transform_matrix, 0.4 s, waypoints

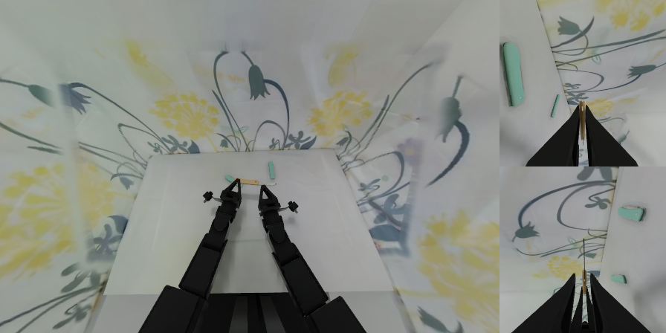R 416 -35 120, 98 21 -2, -2 1 -100, 22. L 447 68 118, 96 -28 -1, 1 0 100, 8. Base. Camera 223 23 641, 49 -1 -87, 0 -100 1
right matrix: 0.210 -0.022 0.977 0.416 -0.978 0.007 0.210 -0.035 -0.011 -1.000 -0.020 0.120; gripper: 0.022
left matrix: 0.276 0.007 0.961 0.447 0.961 -0.001 -0.276 0.068 -0.001 1.000 -0.007 0.118; gripper: 0.008
base: 0.000 0.000 0.000

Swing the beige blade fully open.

right matrix: 0.210 -0.027 0.977 0.387 -0.978 -0.005 0.210 -0.050 -0.001 -1.000 -0.027 0.118; gripper: 0.040
left matrix: 0.243 0.114 0.963 0.450 0.970 -0.014 -0.243 0.068 -0.014 0.993 -0.114 0.106; gripper: 0.000
base: 0.000 0.000 0.001
